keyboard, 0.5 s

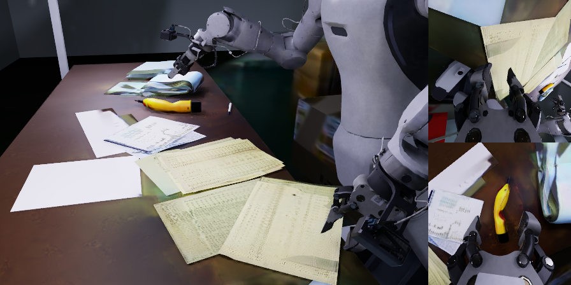R -144 288 1261, -69 70 15, 21 -1 98, 82. L 210 388 491, -44 89 16, -81 -46 36, 31. Camera 433, 0 40 91, 100 0 0

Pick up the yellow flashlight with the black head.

R> d33 f75 s4 q7 x5 L> a52 r62 w13 k19 e29 j2 z37
